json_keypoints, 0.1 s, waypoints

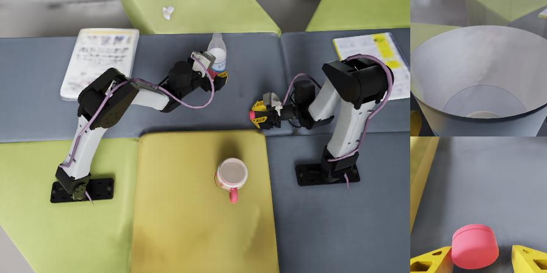R 234 -195 14, 15 93 -33, 99 -16 0, 43. L 410 -61 75, 65 -73 -21, -75 -66 0, 94. Camera -191 0 885, 38 -1 -93, -7 -100 -2
{"right": {"points": [216.0, -307.3, 53.3, 202.6, -190.4, 13.9, 264.9, -200.3, 13.9]}, "left": {"points": [331.8, 26.9, 100.6, 367.1, -98.7, 75.3, 452.2, -23.1, 75.2]}}

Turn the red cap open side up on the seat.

{"right": {"points": [215.5, -306.9, 57.2, 196.8, -189.6, 20.6, 260.6, -197.3, 19.7]}, "left": {"points": [330.9, 29.0, 107.0, 365.4, -97.1, 83.2, 451.4, -21.8, 83.3]}}
